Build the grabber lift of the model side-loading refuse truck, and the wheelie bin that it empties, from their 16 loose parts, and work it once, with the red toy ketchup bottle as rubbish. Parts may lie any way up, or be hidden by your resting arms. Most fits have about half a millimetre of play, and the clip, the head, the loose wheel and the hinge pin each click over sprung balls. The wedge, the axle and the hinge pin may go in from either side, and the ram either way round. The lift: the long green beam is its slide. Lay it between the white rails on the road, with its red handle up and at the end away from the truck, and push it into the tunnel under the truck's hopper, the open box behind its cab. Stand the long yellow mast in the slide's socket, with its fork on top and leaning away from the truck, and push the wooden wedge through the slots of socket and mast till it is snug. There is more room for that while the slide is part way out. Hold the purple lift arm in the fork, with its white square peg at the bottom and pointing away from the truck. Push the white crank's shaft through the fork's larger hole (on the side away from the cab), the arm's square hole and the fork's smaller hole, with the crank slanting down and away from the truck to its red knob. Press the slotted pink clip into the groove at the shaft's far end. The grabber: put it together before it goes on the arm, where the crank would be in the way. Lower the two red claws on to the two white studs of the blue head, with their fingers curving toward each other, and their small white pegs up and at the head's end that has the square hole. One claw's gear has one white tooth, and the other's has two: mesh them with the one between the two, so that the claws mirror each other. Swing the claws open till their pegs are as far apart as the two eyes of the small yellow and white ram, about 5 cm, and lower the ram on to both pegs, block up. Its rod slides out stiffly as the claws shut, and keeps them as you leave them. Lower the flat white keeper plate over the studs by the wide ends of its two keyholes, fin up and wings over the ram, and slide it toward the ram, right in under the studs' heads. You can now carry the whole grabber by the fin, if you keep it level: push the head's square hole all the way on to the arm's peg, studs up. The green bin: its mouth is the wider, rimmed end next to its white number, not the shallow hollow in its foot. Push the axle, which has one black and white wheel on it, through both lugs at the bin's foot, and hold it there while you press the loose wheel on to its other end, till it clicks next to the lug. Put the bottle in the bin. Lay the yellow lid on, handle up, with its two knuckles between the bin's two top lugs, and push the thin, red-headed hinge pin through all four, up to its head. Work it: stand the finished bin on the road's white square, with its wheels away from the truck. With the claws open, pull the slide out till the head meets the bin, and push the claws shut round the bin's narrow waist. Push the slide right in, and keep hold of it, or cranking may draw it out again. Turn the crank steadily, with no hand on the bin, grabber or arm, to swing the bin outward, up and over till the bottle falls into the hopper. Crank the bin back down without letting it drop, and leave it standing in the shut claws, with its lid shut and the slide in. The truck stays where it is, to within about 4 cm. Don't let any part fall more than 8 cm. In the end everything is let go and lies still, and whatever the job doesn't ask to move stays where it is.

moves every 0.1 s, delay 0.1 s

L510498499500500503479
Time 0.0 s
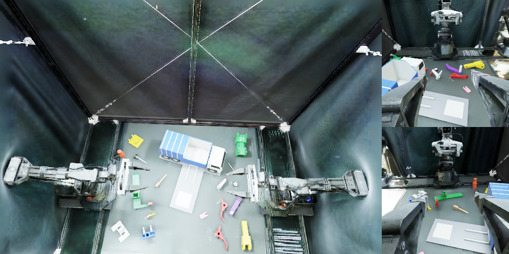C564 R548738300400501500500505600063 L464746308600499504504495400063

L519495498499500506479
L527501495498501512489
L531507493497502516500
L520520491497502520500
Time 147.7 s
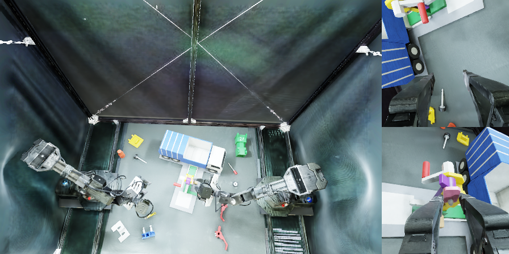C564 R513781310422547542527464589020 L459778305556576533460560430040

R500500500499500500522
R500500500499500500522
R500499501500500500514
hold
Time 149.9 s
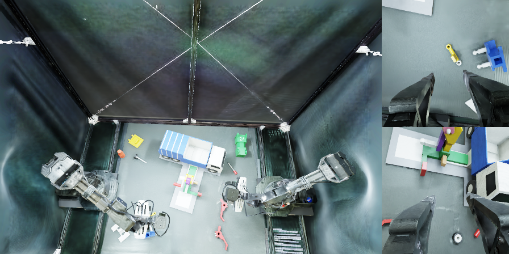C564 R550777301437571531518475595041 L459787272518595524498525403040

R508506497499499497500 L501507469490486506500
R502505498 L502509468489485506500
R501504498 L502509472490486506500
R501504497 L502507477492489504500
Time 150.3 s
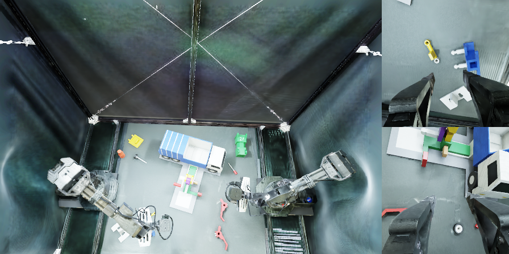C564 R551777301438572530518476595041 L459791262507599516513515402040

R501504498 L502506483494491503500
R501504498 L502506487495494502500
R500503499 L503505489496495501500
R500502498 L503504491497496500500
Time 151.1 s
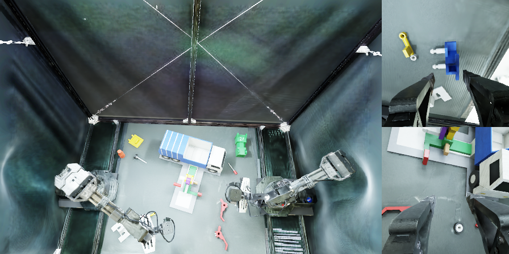C564 R552778300439573530517475595041 L459797255500600509525508404040

L503500494497498500500
L502498497
L502497499
L502496499
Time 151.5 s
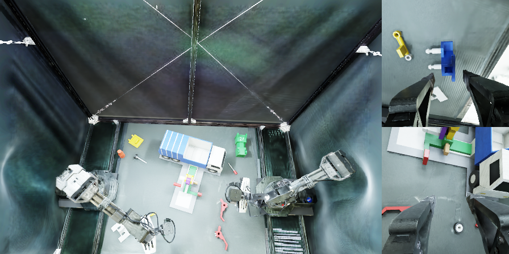C564 R552778300439573530517475595041 L459798254499600507526507404040

L502496500
L502496500
L503496500
L502496500
L501497500
L501497500
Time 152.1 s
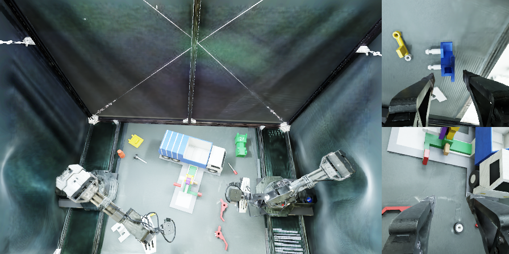C564 R552778300439573530517475595041 L459797254499600507527507404040

L501497500
L500498500
hold
hold
hold
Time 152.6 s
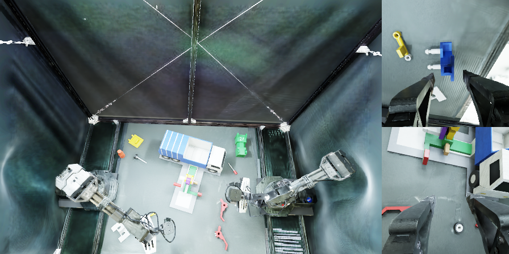C564 R552778300439573530517475595041 L460797253500600506527506404040

hold
L499504500
L498507500
L498514501
L496520502
L496523502
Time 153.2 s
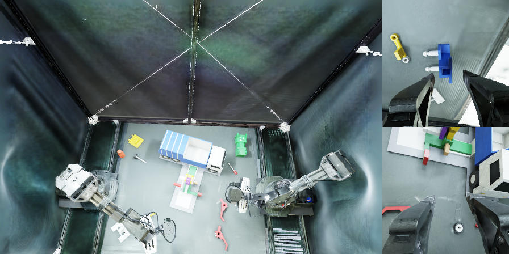C564 R552778300439573530517475595041 L460798253502600505527504404040

L495519503
L495517503
L495516503
L494518503502500502500
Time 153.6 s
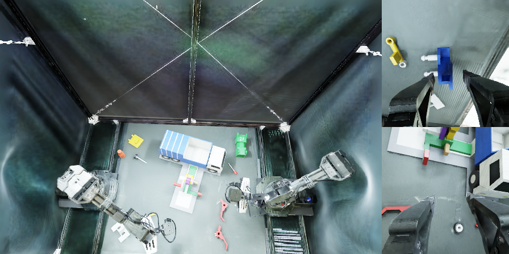C564 R552778300439573530517475595041 L461802253502600504527504404040

L495517503
L495517503
L494517503502500502500
L494514503502500503500
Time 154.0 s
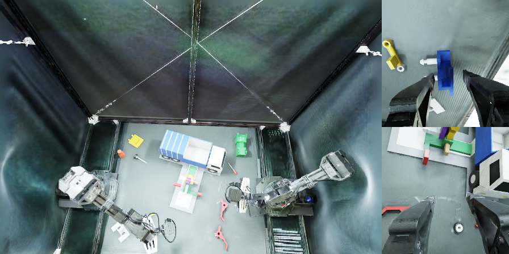C564 R552778300439573530517475595041 L461805253502600504527504404040

L494511503502501503500
L494509502502500503500
L495509503502500502500
L495508502
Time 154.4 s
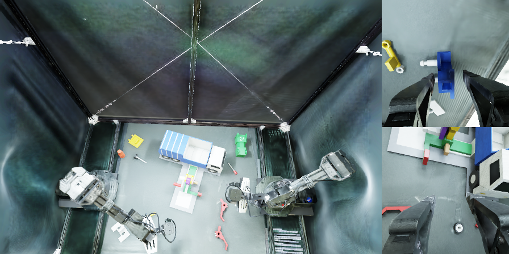C564 R552778300439573530517475595041 L461806253502600505527504404040

L495508503
L495506502
L497504501
L498502500
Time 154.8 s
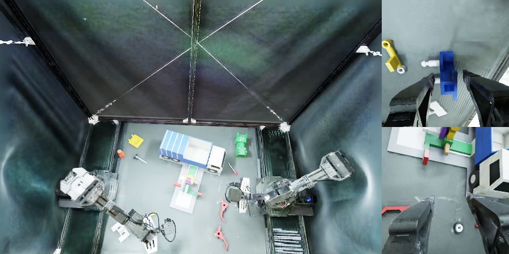C564 R552778300439573530517475595041 L460808254500600506527506404040

hold
L499500500500500500460
L499500500500500500460
L500500500500500500474
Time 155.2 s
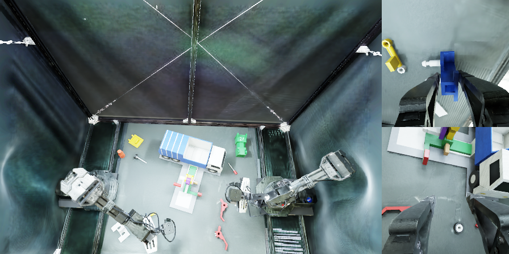C564 R552778300439573530517475595041 L459808254500600506527506404023

L500500500500500500478
L500500500500500500478
L500500500500500500478
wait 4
R496500492502500501508 L500495500
R493501485503500502508 L500489500
R487500473508498504505 L501481499
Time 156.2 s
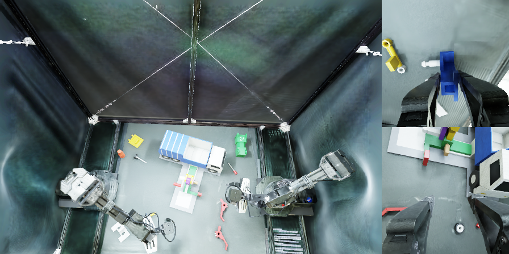C564 R551780297438571532518473595048 L459807254499600507527508404023

R481498466511497507500 L503475498
R480497466512496507500 L505473496498500497490
R479496467512496508500 L507474496498496499490
R478496466513497508500 L509476497498491501490
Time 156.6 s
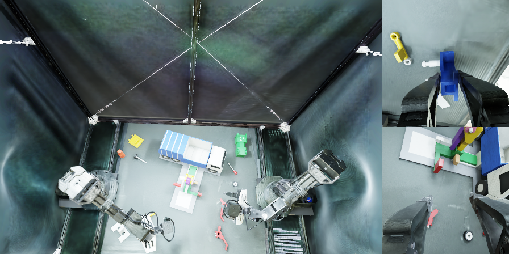C564 R546780287433563538516462591049 L458803255498600508528508404023

R477497463514497508500 L510476498498488503490
R476497462513497509500 L512479500498486503490
R476497463513497509500 L513482501498485503490
R476496463513497509500 L512487501499485504490
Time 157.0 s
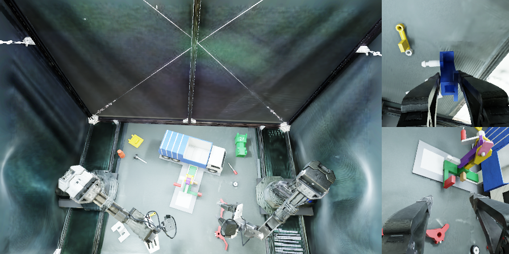C564 R537782273425548546516447583049 L460796254491599506543510410023

R475496463512497510500 L512489502499485505490
R474496464512498510500 L512489502499485505490
R474496465512498510500 L512490502499485505490
R470497469511498509500 L513490502499484505490
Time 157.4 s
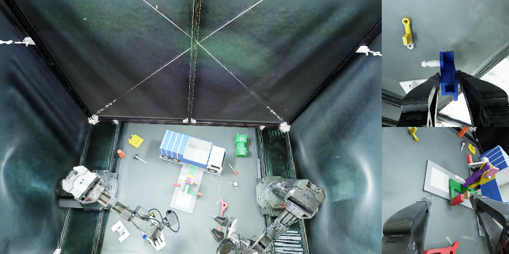C564 R529783262420535549518436575049 L462794255483598505556514418023

R467498472510498509500 L513490502498484505490
R466497477509498508500 L513490502498485505490
R477495488506499505500 L515490503498483506490
R487493497502500503500 L516489503499480507490
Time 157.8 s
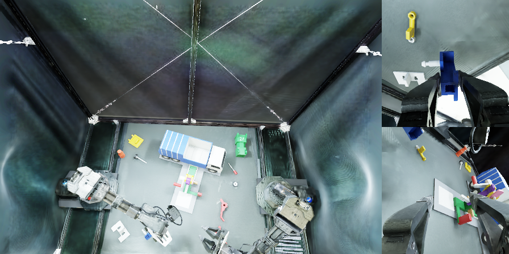C564 R519785254416524549520429568049 L466792255474597500571519432023

R494491500 L517489505499478507490
R497491501 L517489505499478507490
R497491501 L518489504498479507490
R497491502 L518489504498479508490
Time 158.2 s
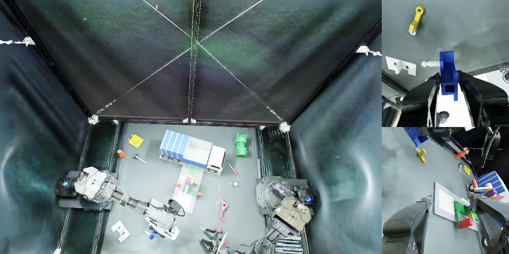C564 R519785253416523549520429567049 L471790256466594494583526451023

R498492501 L518489504499478508490
R499494501 L517489505499478508490
R499494500 L517490504498478507490
R499495500 L517490505498478507490
